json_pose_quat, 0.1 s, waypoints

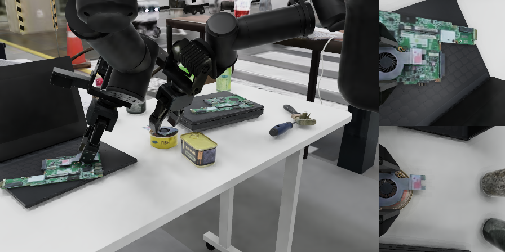R 516 -1 52, 44 5 -90, 8 -100 -2, 57. L 532 215 36, 18 40 -90, 90 -44 -1, 51. Camera -190 567 413, 68 -63 -37, -68 -73 0
{"right": {"position": [0.516, -0.001, 0.052], "rotation": [0.019, -0.973, -0.038, -0.225], "gripper": 0.057}, "left": {"position": [0.532, 0.215, 0.036], "rotation": [0.125, -0.827, -0.515, -0.187], "gripper": 0.051}}

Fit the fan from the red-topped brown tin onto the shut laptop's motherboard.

{"right": {"position": [0.514, 0.001, 0.048], "rotation": [0.021, -0.975, -0.039, -0.218], "gripper": 0.036}, "left": {"position": [0.533, 0.214, 0.034], "rotation": [0.127, -0.828, -0.511, -0.192], "gripper": 0.036}}
